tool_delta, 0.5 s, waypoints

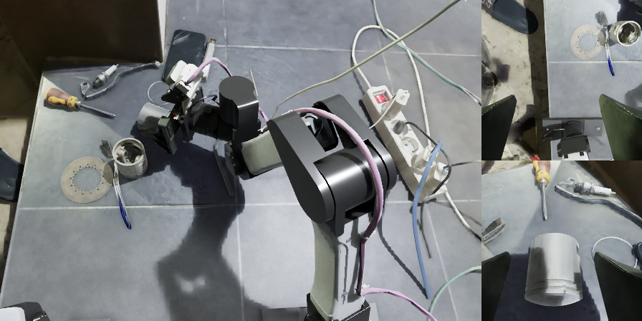R -89 655 401, -92 16 35, 35 0 94, 87. L -294 409 258, -1 89 45, 100 -1 6, 87. Camera 711, 11 90 43, 99 -12 0

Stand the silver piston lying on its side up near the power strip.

R469501506499499501500 L500500500500500500500
